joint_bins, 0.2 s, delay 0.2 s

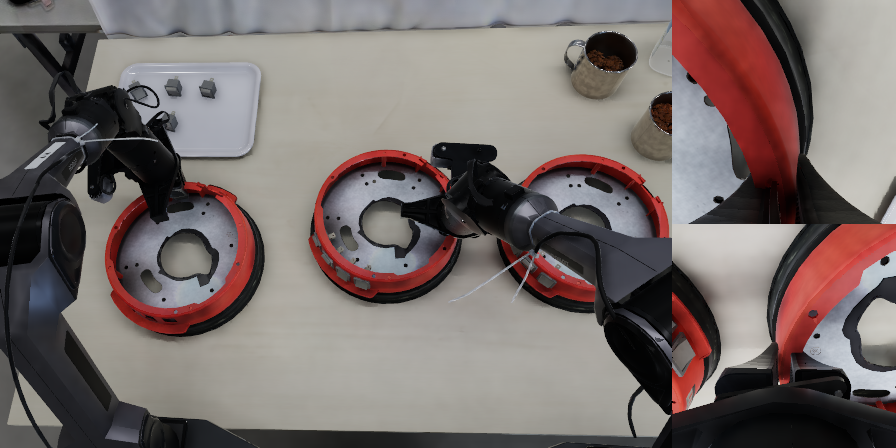R joints 35 110 -64 -17 36 51, 338 -104 63, 27 -2 -96, 5 100 0, 8. L joints 8 118 -77 -8 54 -88, 382 326 52, 1 -12 -99, 98 19 -2, 8. Camera 0 1 853, 38 8 -92, 6 -100 -7

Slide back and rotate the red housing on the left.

128 129 127 128 130 128 0 130 129 126 128 127 114 9
